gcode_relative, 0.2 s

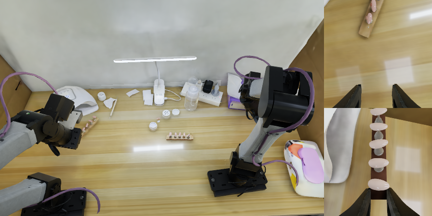R 221 -509 54, -3 -66 -75, -100 -2 6, 17. L 186 253 106, 33 -1 -94, -26 -96 -8, 32. Camera -222 -15 781, 60 -8 -79, -13 -99 0

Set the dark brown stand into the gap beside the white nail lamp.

T1 G91 G1 X0.1 Y-5.3 Z-1.6 A0.1 B-0.1 C0.1 S0.0
T2 G91 G1 X-0.3 Y-0.1 Z-0.3 A0.0 B0.0 C0.0 S32.5
